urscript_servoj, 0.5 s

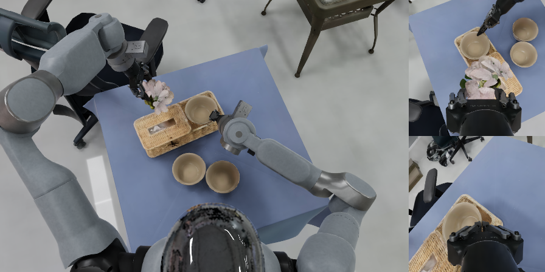R joints -23 63 -36 98 115 -1 65, 562 -3 92, 58 23 -79, -29 -84 -45, 4. L joints 128 58 -61 -69 -62 6 63, 573 215 231, -2 -28 -96, -100 5 0, 62. Camera -28 8 1307, 38 2 -92, 4 -100 -1
servoj([-0.4028, 1.1051, -0.6240, 1.7174, 2.0032, -0.0225, 1.1355]) # right
rq_move(246) # right
servoj([2.2333, 1.0194, -1.0584, -1.1982, -1.0873, 0.1007, 1.1061]) # left
rq_move(100) # left

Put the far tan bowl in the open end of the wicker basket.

servoj([-0.4069, 1.1036, -0.6231, 1.7162, 2.0009, -0.0231, 1.1329]) # right
rq_move(208) # right
rq_move(116) # left
